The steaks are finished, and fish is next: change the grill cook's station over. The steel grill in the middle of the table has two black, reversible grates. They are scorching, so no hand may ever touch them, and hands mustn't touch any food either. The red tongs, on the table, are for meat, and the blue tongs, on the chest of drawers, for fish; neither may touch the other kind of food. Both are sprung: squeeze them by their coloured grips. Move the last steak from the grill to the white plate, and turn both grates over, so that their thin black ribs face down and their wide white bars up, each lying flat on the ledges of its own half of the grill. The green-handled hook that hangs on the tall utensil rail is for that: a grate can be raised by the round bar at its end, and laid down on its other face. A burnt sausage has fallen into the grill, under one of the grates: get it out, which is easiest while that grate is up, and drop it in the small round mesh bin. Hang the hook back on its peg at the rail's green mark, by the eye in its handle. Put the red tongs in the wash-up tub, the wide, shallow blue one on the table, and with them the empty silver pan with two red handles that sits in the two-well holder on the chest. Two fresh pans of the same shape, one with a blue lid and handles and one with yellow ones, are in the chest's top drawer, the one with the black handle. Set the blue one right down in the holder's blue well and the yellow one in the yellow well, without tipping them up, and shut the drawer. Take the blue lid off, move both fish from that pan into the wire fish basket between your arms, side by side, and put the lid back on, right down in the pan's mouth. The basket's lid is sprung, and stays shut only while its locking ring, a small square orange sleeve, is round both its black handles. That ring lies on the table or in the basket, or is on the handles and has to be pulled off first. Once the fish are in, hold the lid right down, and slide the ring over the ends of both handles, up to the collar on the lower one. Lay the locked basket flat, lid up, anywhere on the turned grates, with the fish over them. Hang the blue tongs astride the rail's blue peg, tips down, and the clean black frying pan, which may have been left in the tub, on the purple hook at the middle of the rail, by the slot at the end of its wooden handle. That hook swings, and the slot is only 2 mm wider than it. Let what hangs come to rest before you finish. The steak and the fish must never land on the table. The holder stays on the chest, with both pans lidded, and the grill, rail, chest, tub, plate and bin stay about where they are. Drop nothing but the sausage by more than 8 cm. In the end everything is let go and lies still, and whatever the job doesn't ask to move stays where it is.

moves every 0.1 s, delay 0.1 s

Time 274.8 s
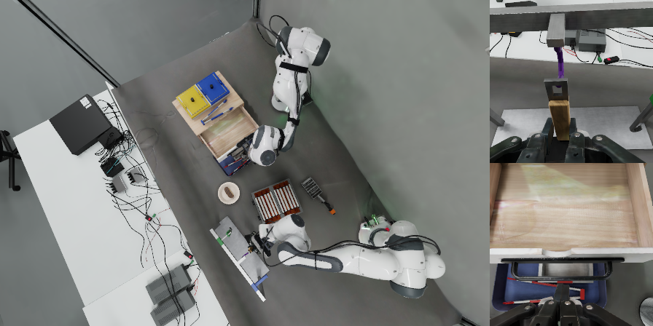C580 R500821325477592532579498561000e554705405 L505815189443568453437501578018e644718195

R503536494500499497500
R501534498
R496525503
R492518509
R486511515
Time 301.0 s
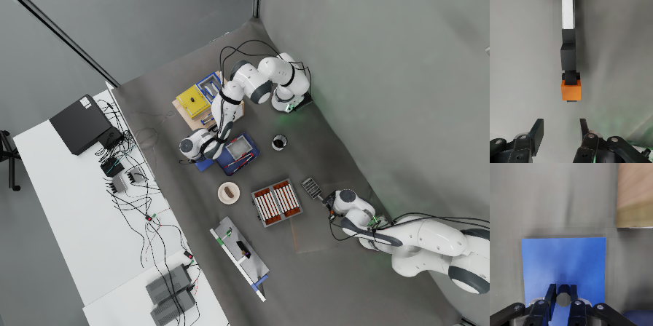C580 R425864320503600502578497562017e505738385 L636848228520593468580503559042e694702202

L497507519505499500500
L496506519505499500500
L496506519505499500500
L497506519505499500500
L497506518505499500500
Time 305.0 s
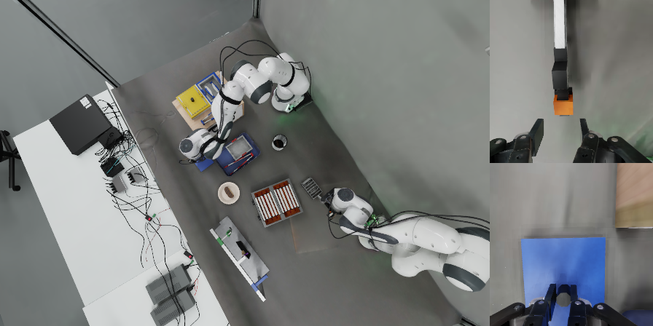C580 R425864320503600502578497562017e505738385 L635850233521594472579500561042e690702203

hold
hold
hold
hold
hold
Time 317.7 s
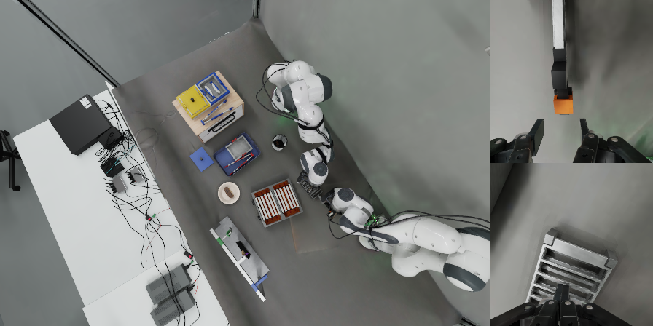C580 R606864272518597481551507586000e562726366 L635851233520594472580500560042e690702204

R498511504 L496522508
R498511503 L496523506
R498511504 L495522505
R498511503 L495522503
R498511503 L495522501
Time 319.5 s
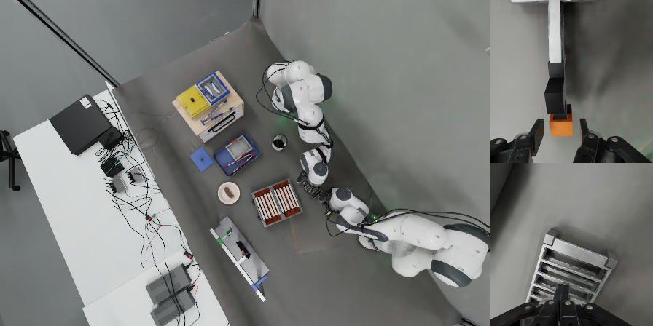C580 R606864272518597481551507586000e562726366 L635859234520594473579501561042e681703206

R498511504 L499503503
R498511504 L498501502
R498511503 L499500501
R498511503
R498511504
R498511504
R498511503
R498511504
R498511504 L499500501500500500460
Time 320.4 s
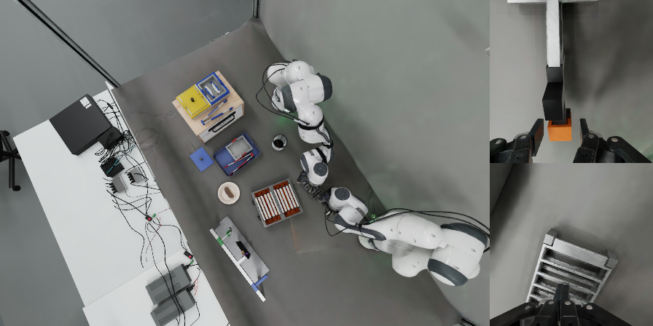C580 R606864272518597481551507586000e562726366 L635860234521594472579500561042e679704207

R498511504 L500500501500500500460
R498511504 L500500501500499500460
R498511504 L500500500500499500475
R498511504 L500500500500500500475
R498511504 L500500500500500500475
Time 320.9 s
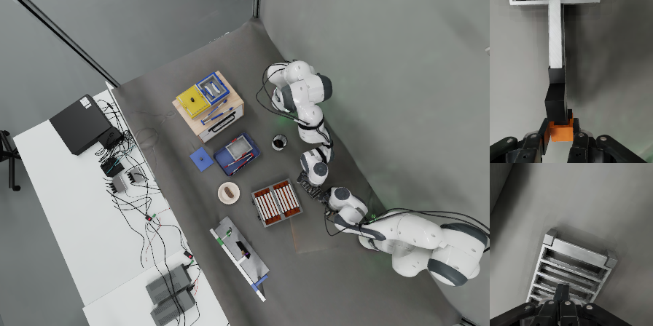C580 R606864272518597481551507586000e562726366 L635860235520594472579501561025e679704207

R498511504
R498511504
R498511504
R498511504
R498511504
R498511504
R498511504
R498511504
R498511504
R498511504
R498511504
R498511504
R498511504 L502499498498500498490
R498511504 L504497497497500497490
R498511504 L505496495495500496490
R498511504 L506494494494499495490
R498511504 L507494493494499495490
R498512504 L507494492494499495490
R497512504 L509494489495500496490
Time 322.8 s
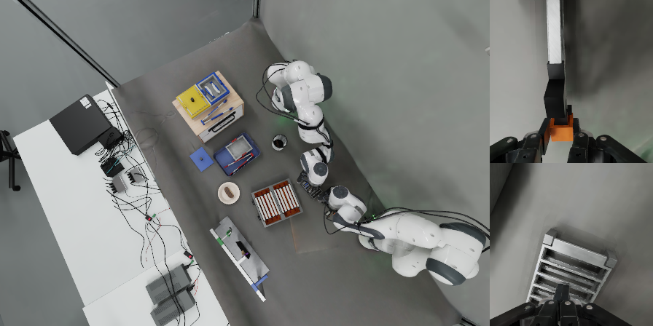C580 R607864272518597481551508586000e563726366 L636859233524592468579500562025e678704207

R497512504 L510494487496500497490
R497512504 L511494486497500498490
R497512504 L512495484497500498490
R497512504 L513495483
R497511504 L513494482
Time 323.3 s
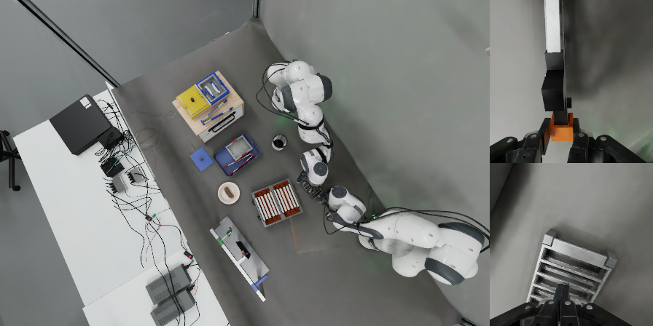C580 R607864272518597481551508586000e563726366 L638859231527590466578500562025e678704207

R497511504 L512493483
R497512504 L513493482
R497512504 L515493480
R497512504 L516493479
R497512504 L514494481
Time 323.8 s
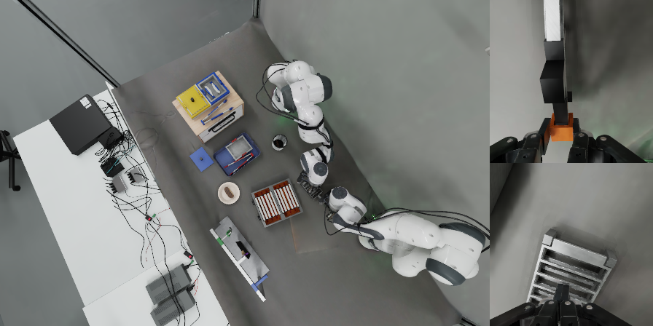C580 R607864272518597481551508586000e563726366 L640859229528590465578500562025e678704207

R497511504 L510493485
R497511504 L505492490
R497511504 L503491492
R497511504 L503491492
R497511504 L503491492
R497511504 L503491492
R497511504 L503491492
R497511504 L503491492
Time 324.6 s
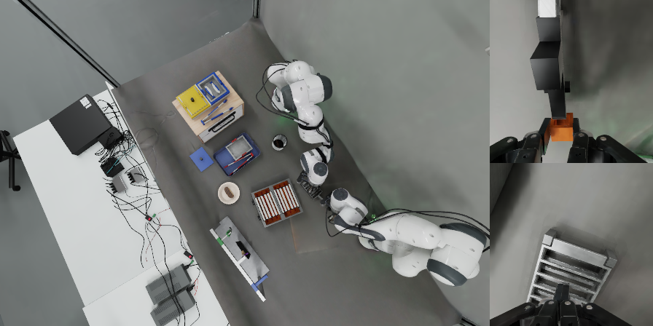C580 R607864272518597481551508586000e563726366 L642860227528589464578500563025e680704207

R497511504 L502491493
R497511504 L501492496
R497511504 L499493499
R497511504 L500495501
R497511504 L501498503
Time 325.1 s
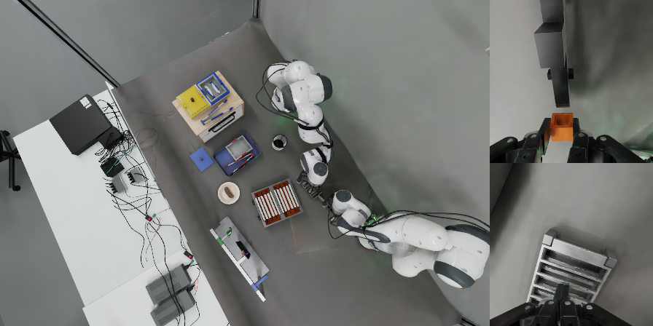C580 R607864272518597481551508586000e563726366 L642858224526590464579502561025e684703205

R497511504 L501499504
R497511504 L502500505
R497511504 L501500505
R497511504 L501500505
R497511504 L501500505
R497511504 L501500505
R497511504 L501500505
R497511504 L501500505
R497511504 L500500504
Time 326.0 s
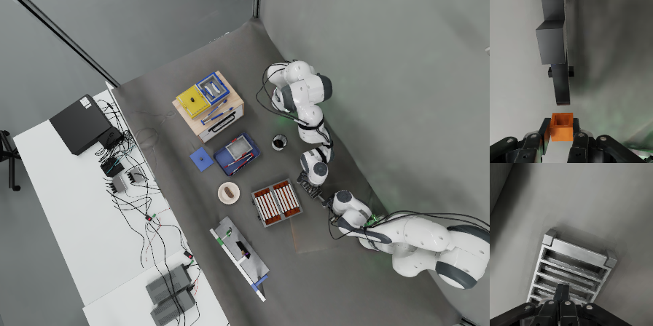C580 R607864272518597481551508586000e563726366 L642857224526590465579501561025e685703205

R497511504 L500500503
R497511504 L499500503
R497511504 L499500503
R497511504 L499500503
R497511504 L498493505500499500490
R497511504 L497486507501499501490
R497511504 L493484512502499502490
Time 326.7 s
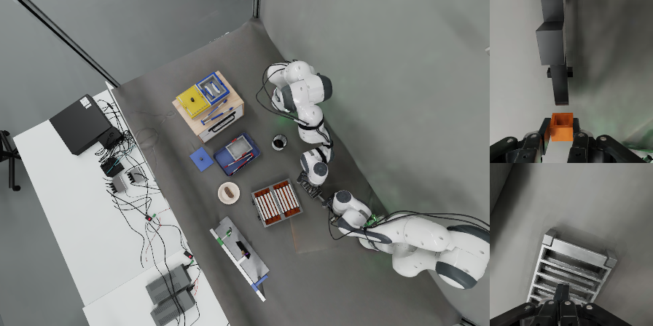C580 R607864272518597481551508586000e563726366 L642857225527590465578500562025e686703205

R497511504 L489484516503499504490
R497511504 L486489519504500505490
R497511504 L486493519504500504490
R497511504 L487497517504500503490
R497511504 L491500513503500502490
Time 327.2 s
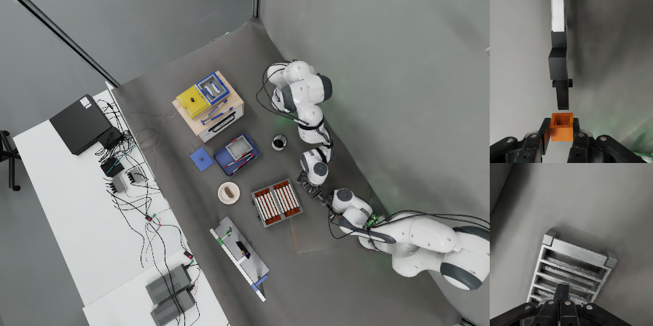C580 R607864272518597481551508586000e563726366 L638852231524592470578501563025e688702204

R497511504 L492501512503500502490
R497511504 L492503512503500502490
R497511504 L492504513503500503490
R497511504 L492504513503500503490
R497511504 L492504514503500502490
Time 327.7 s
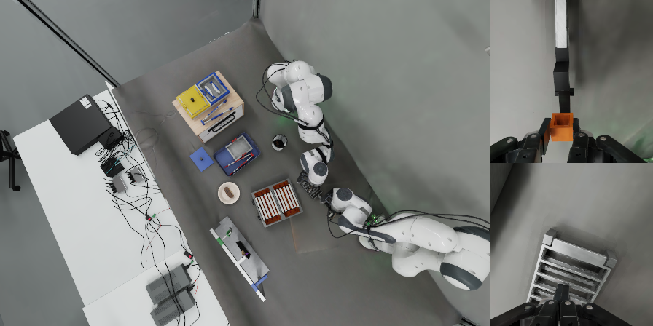C580 R607864272518597481551508586000e563726366 L636852233522593472578501563025e688702204

R497511504 L492505514503500502490
R497511504 L494505512
R497511504 L496506510
R497511504 L497506509
R497511504 L498506508
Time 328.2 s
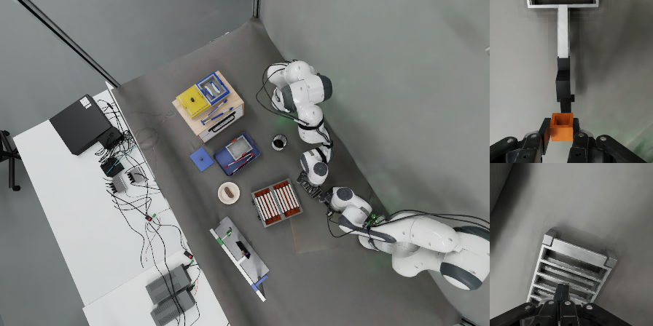C580 R607864272518597481551508586000e563726366 L634851235521594473578501563025e688702204

R497511504 L498506508
R497511504 L498507508
R497511504 L498507507
R497511504 L498507507
R497511504 L498507507
R497511504 L498507507
R497511504 L498507507
R497511504 L499506507
R497511504 L500506505
R497511504 L501505504
R497511504 L500503503
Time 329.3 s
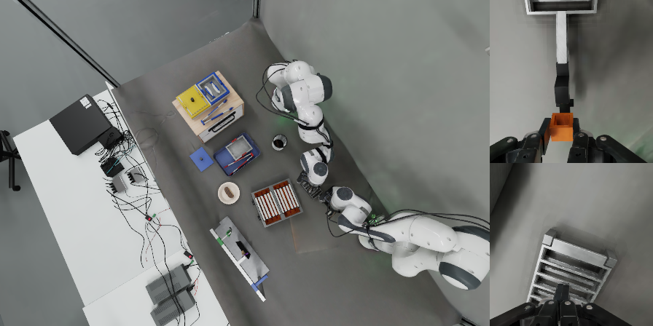C580 R607864272518597481551508586000e563726366 L634852236520595474578501563025e687703205

R497511504 L500502503
R497511504 L500502503
R497511504 L500502502
R497511504 L500502502
R497511504 L500502502
R497511504 L500502502
R497511504 L500502502
R497511504 L500502502
R497511504 L500502502
R497511504
R497511504
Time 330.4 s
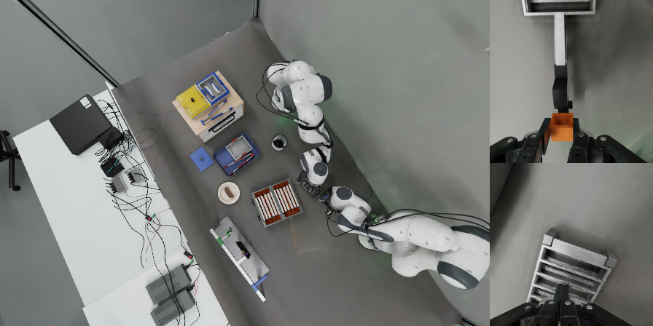C580 R607864272518597481551508586000e563726366 L634853236520594474578500563025e686703205

R497511504
R497511504
R497511504
R498502503
R499492502
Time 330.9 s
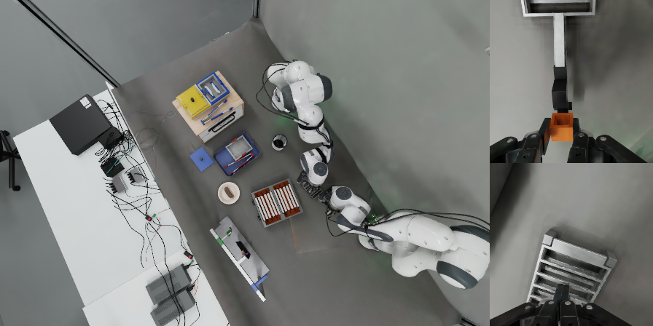C580 R607864272518597481551508586000e562726366 L634853237521594474578500563025e686703205

R493481501
R488470500
R470457501
R455446501
R444439504501498499500
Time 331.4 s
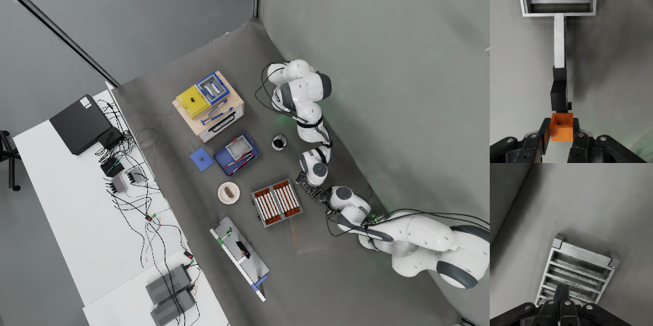C580 R600858271517597482552507585000e560723370 L634853237521594474578500563025e686703205

R440438511501497499500
R448446520501494500500
R457454527502492501500
R466461531502491501500
R482471525501493500500
